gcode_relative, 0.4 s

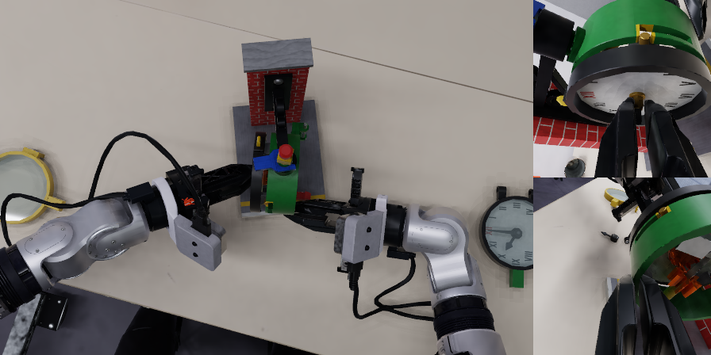R 264 -40 79, -1 98 -22, 91 9 40, 5. L 295 20 101, 53 -81 -26, -49 -5 -87, 8. Camera 142 -30 848, 20 4 -98, 18 -98 0

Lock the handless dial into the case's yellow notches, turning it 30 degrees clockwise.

T1 G91 G1 X0.6 Y-0.4 Z0.2 A0.0 B0.0 C0.0 S0.0
T2 G91 G1 X0.2 Y-5.2 Z-0.1 A0.0 B0.0 C0.0 S0.0
